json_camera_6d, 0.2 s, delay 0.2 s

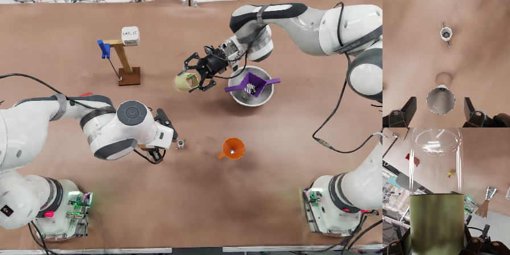R -23 -168 960, -83 55 10, 56 79 25, 68. L -143 83 942, 1 33 94, 52 80 -28, 68. Camera 1055, -1 -33 -94
{"right": {"position": [-0.023, -0.168, 0.960], "rotation": [-0.057, -0.268, 0.962, 0.556, 0.792, 0.253], "gripper": 0.068}, "left": {"position": [-0.143, 0.083, 0.942], "rotation": [0.852, -0.498, 0.165, 0.524, 0.803, -0.284], "gripper": 0.068}}

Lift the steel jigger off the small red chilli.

{"right": {"position": [-0.070, -0.144, 0.957], "rotation": [0.043, -0.068, 0.997, 0.578, 0.815, 0.031], "gripper": 0.028}, "left": {"position": [-0.143, 0.083, 0.942], "rotation": [0.852, -0.498, 0.164, 0.524, 0.803, -0.284], "gripper": 0.068}}
